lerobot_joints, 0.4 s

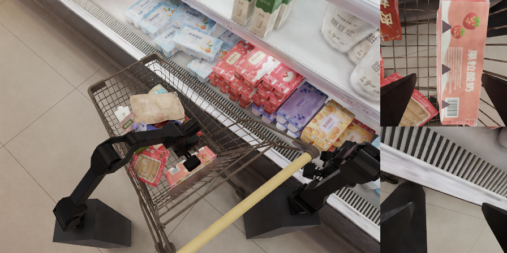R joints -49 97 23 -10 10 -28, 107 -571 100, -7 -19 -98, -35 -91 20, 86. L joints -56 139 94 -36 8 0, 243 -2 99, -4 -20 -98, -83 -53 14, 82. Camera -151 3 1206, 44 -3 -90, -6 -100 0
{"right_j1.pos": -49.1, "right_j2.pos": 96.6, "right_j3.pos": 22.6, "right_j4.pos": -10.0, "right_j5.pos": 10.4, "right_j6.pos": -28.4, "right_grip.pos": 100, "left_j1.pos": -56.0, "left_j2.pos": 139.1, "left_j3.pos": 94.1, "left_j4.pos": -36.5, "left_j5.pos": 8.2, "left_j6.pos": 0.3, "left_grip.pos": 95}

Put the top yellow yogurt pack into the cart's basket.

{"right_j1.pos": -47.8, "right_j2.pos": 99.0, "right_j3.pos": 21.7, "right_j4.pos": -3.9, "right_j5.pos": 10.6, "right_j6.pos": -28.3, "right_grip.pos": 100, "left_j1.pos": -56.0, "left_j2.pos": 139.1, "left_j3.pos": 94.1, "left_j4.pos": -36.5, "left_j5.pos": 8.2, "left_j6.pos": 0.3, "left_grip.pos": 95}
